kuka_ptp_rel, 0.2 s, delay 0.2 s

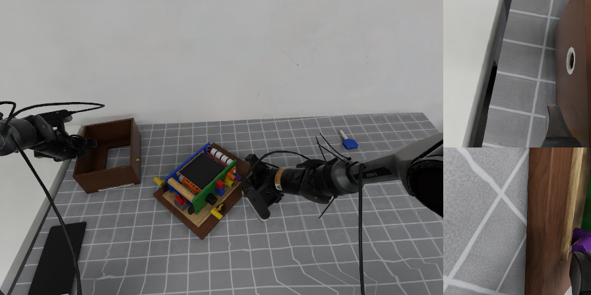R joints 31 120 -55 -33 -26 -70, 388 -12 39, 51 56 -65, 44 48 76, 0. L joints 19 118 -75 -6 23 10, 462 456 74, 48 10 -87, 21 -98 1, 25. Camera 11 38 597, 66 2 -75, 0 -100 -3

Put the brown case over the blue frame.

R: PTP_REL {A1 0.00, A2 -0.06, A3 0.00, A4 -0.07, A5 0.05, A6 0.08}
L: PTP_REL {A1 0.05, A2 0.43, A3 -0.24, A4 -0.11, A5 -0.18, A6 0.15}
L: GRIP(24.2)
